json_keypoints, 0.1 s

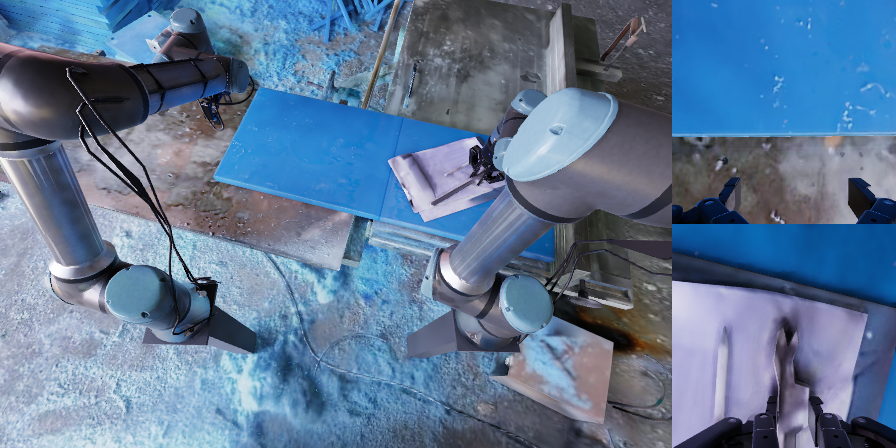R 429 -443 47, 0 0 -100, -82 -57 0, 28. L 628 374 84, 0 0 -100, -97 25 0, 88. Camera -162 5 908, 44 -1 -90, 2 -100 2
{"right": {"points": [428.5, -442.9, 167.1, 448.5, -429.2, 47.1, 408.9, -457.0, 47.1]}, "left": {"points": [628.1, 373.7, 204.2, 576.0, 387.4, 84.2, 680.3, 360.9, 84.1]}}

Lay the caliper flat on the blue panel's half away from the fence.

{"right": {"points": [428.9, -444.0, 172.7, 437.3, -438.5, 52.7, 420.9, -450.0, 52.7]}, "left": {"points": [628.1, 373.9, 204.1, 576.0, 387.5, 84.1, 680.3, 360.9, 84.1]}}
